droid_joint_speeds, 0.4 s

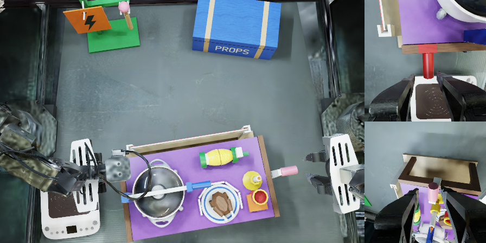R joints 47 -27 36 -20 80 -139, -113 -261 201, 22 25 -94, -96 -14 -26, 30. L joints -32 -16 38 11 58 -45, -115 211 137, 5 -23 -97, -99 -14 -2, 31. Camera -163 12 949, 21 1 -98, -2 -100 -1

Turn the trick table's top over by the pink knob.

[0.00, 0.00, 0.00, 0.00, 0.00, 0.00, 0.51, -0.01, -0.03, -0.03, -0.01, 0.05, 0.01, 0.50]
